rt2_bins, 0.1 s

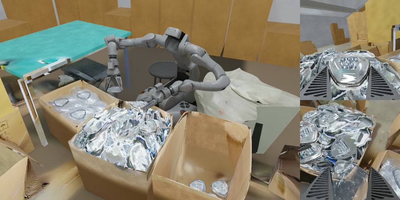R 576 -134 631, 43 44 -79, 65 -76 -7, 110. L 562 147 613, 95 -28 -16, -31 -93 -17, 114. Camera 1476 1079 1552, -61 -56 -56, -68 73 0

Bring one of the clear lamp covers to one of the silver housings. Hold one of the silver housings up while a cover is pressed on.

0 127 142 129 127 131 125 46 130 122 129 128 128 131 98
